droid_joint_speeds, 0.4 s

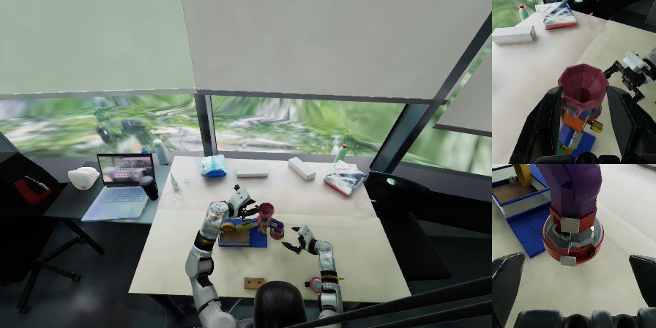R joints -44 -30 2 31 8 15 63, 396 -103 85, 51 77 -39, 83 -55 0, 81. L joints -92 49 -25 26 -39 60 -56, 395 53 313, 46 -79 -40, -87 -50 -1, 33. Camera -73 66 1016, 70 4 -71, 6 -100 0

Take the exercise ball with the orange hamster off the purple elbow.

[-0.05, 0.04, 0.02, 0.16, -0.03, -0.11, -0.01, 0.00, 0.00, 0.00, 0.00, 0.00, 0.00, 0.00, 0.00, 0.59]
